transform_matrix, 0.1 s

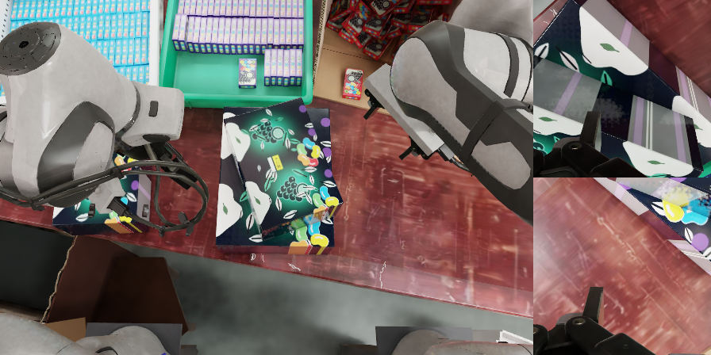R 390 -180 280, -8 22 -97, 79 61 7, 89. L 336 178 285, 5 -22 -97, 75 65 -11, 89. Camera 71 25 948, 34 0 -94, 1 -100 0
right matrix: -0.611 0.787 -0.085 0.390 0.759 0.613 0.218 -0.180 0.223 0.068 -0.972 0.280; gripper: 0.089
left matrix: -0.657 0.752 0.053 0.336 0.726 0.651 -0.222 0.178 -0.201 -0.107 -0.974 0.285; gripper: 0.089

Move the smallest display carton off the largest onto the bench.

right matrix: -0.401 0.887 -0.228 0.401 0.848 0.454 0.273 -0.142 0.345 -0.083 -0.935 0.263
left matrix: -0.514 0.856 -0.048 0.342 0.830 0.483 -0.279 0.136 -0.216 -0.183 -0.959 0.267
